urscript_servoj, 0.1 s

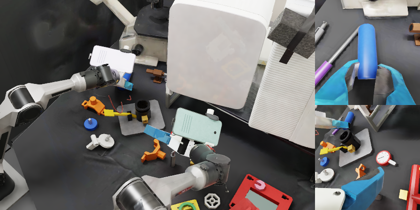R joints -15 94 -58 67 62 61, 389 -142 134, 47 69 -56, 51 -73 -47, 135. L joints -21 126 -103 36 50 78, 567 176 16, 62 21 -76, 32 -95 0, 27. Camera -191 -482 1119, 53 34 -78, 54 -84 0
servoj([-0.2637, 1.6406, -1.0061, 1.1688, 1.0907, 1.0578]) # right
rq_move(0) # right
servoj([-0.3608, 2.2031, -1.7934, 0.6260, 0.8705, 1.3590]) # left
rq_move(205) # left

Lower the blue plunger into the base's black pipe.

servoj([-0.3602, 2.1786, -1.8608, 0.5808, 0.9482, 1.4208]) # left
rq_move(255) # left
